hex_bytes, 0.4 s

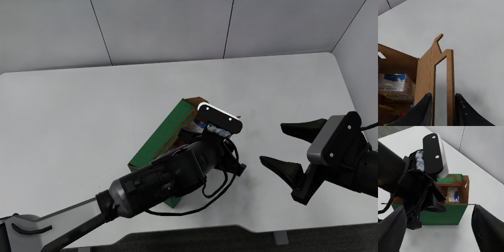R 143 441 188, -68 51 53, 58 -6 81, 60. L 68 587 255, 38 76 53, 81 0 -58, 19. Camera 845, 0 89 45, 100 0 0

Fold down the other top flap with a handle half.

80080080080080080065085E78B7957FE7D8803D20
